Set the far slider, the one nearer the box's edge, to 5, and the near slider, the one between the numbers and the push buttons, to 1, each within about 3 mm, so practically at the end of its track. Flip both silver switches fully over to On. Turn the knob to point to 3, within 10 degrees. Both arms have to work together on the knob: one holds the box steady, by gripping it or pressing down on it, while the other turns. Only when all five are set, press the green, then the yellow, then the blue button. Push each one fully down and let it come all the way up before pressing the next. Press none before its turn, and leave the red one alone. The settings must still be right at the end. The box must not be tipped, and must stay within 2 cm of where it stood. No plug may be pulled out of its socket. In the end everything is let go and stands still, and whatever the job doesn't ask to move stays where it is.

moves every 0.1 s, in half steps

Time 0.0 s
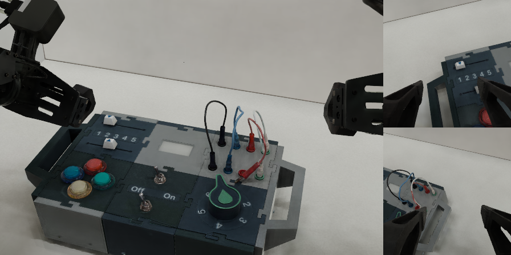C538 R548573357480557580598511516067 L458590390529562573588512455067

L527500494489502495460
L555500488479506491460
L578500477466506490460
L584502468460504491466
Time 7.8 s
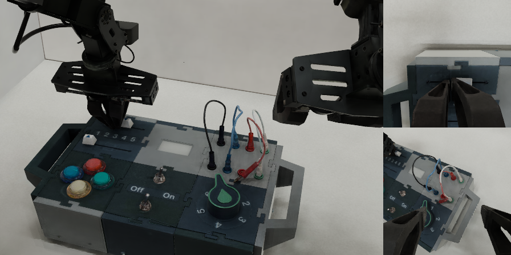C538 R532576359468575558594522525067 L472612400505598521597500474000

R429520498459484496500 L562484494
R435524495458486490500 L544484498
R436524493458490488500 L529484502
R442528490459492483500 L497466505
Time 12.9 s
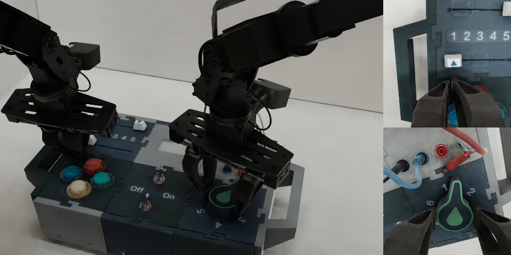C538 R510607354500600502576502435041 L459612382507597522596499473000

R502496502502604500490 L487526482491498505500
R503496504502604500490 L488526484493498505500
R505496503502604500490 L486526484492498503500
R503496504502604500490 L488526484490498503500
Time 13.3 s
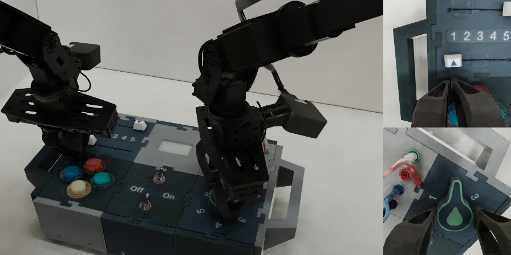C538 R510607355502600502518501402041 L459612382507597522596500473000

R505496503502600500490 L487526482491498505500
R505496503502594500490 L486526484491498505500
R506496503502588500490 L488526484490498503500
R504496501502582500490 L487526482490498503500
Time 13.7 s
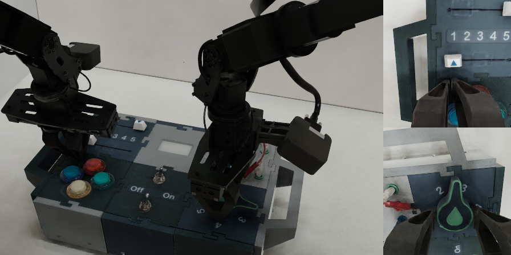C538 R510607356503600500459502409041 L459612382507597522596499473000

R506496501502570500490 L488526484490498503500
R506496501502560500490 L485526482491498505500
R506496501502536500490 L488526484493498505500
R504496501502514500490 L486526484491498505500
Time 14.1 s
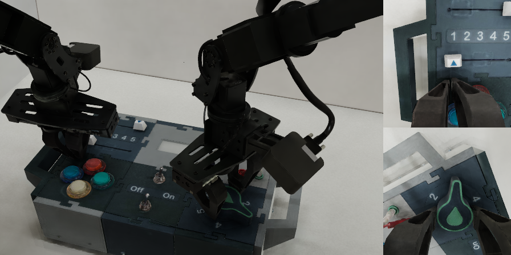C538 R510607356503600500432502427041 L459612382507597522596500473000

R504496501502502500518 L487526482490498503500
R504496501502502500518 L487526482490498503500
R506496499502502498513 L485526482490498503500
R506496497 L488526484490498503500
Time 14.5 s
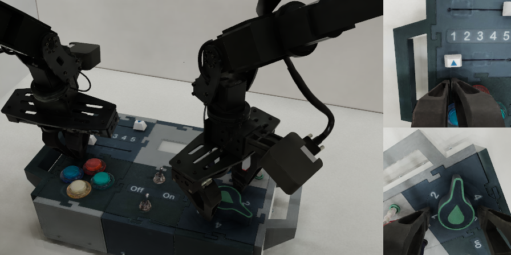C538 R510608357503600501432503427058 L459612382507597522596499473000

R505496495 L487526482491498505500
R505496495 L485526482491498505500
R503496495 L487526482490498503500
R500464502502500502509 L494486499498500502500
R497438506505500503509 L502444518508500497500
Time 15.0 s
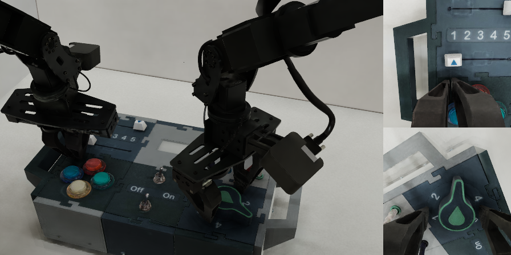C538 R510607357504600500431503427063 L458612381506598520596500472000

R504412501506500503505 L516430498500500500500
R514400498506500503500 L533416491494500499500
R530410480 L552440465486500502500
R544420466502500500500 L562460451482500502500
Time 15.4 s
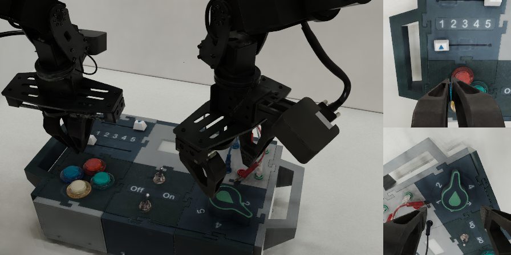C538 R512593355502600502432503427066 L462604376503599512596500473000

R545436463 L560480449482500502500
R540446468 L553492458480500503500
R526466482 L529506474486498502500
R519482489 L513514488494498501500
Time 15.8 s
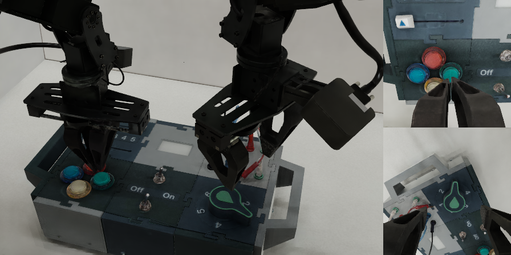C538 R517586351502600502431503427066 L469605368501600501596500472000

R511488494 L504508499
R509490495
R509490495
R510490497
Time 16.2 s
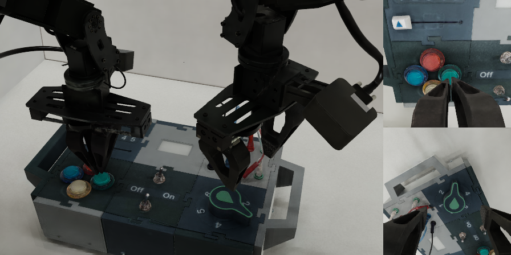C538 R517586351503600502432503427066 L469606368501600501596499472000

R508490497 L500496502
R510490497 L500496500
R510490497 L500496500
R508490497
R510490499 L500496502
R508490497
R508490497
R508490497
R508490497
R510490499
R508490497
R508490497 L500510498
R508490499 L499524496
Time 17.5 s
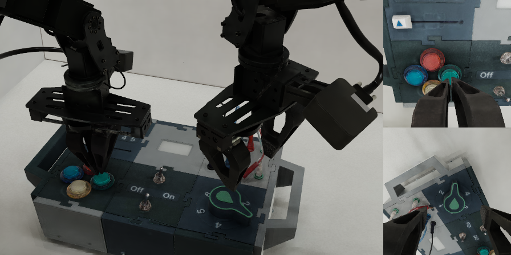C538 R517586351503600502432503427066 L469607368501600501596499473000

R508490497 L499534496
R508490497 L499538496
R508488499 L492538489495500505500
R508490497 L488536484491500507500
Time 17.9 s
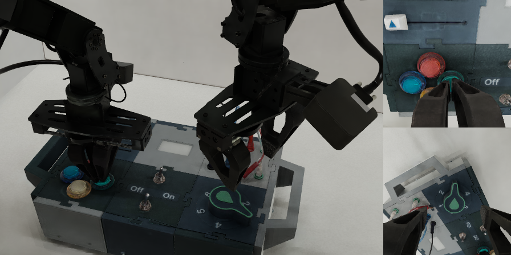C538 R517586351503600502432503427066 L469611368501600502596499473000

R510492497 L488528484493500507500
R510490497 L490524487495502505500
R508490497 L500488498500502500500
R508490497 L507450509506502497500
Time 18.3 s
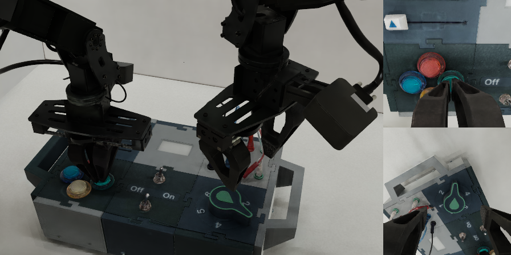C538 R517586351503600502432503427066 L469611368501600502596500473000

R508490497 L483454496
R508490497 L462464487504502497500
R508494499 L455494480
R506498499 L457512482
